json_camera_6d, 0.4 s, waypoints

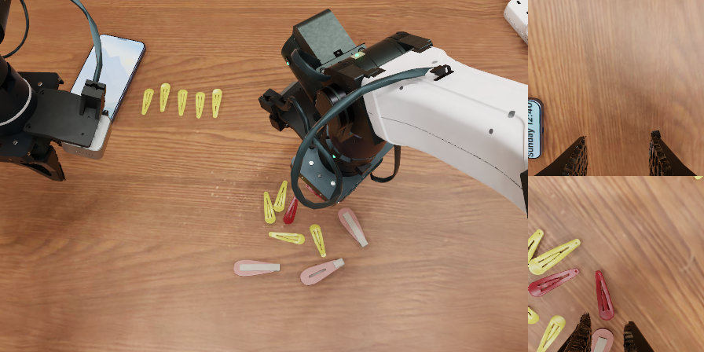R 78 0 717, -7 30 95, 70 -67 26, 21. L -236 -21 695, 22 47 86, -19 88 -43, 36. Camera 699, -6 -44 -90
{"right": {"position": [0.078, 0.000, 0.717], "rotation": [-0.711, -0.684, 0.163, 0.700, -0.665, 0.261], "gripper": 0.021}, "left": {"position": [-0.236, -0.021, 0.695], "rotation": [0.959, 0.065, -0.277, -0.185, 0.882, -0.434], "gripper": 0.036}}

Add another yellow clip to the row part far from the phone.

{"right": {"position": [0.067, 0.026, 0.688], "rotation": [-0.446, -0.867, 0.222, 0.894, -0.421, 0.152], "gripper": 0.036}, "left": {"position": [-0.236, -0.021, 0.695], "rotation": [0.959, 0.066, -0.276, -0.186, 0.882, -0.434], "gripper": 0.036}}
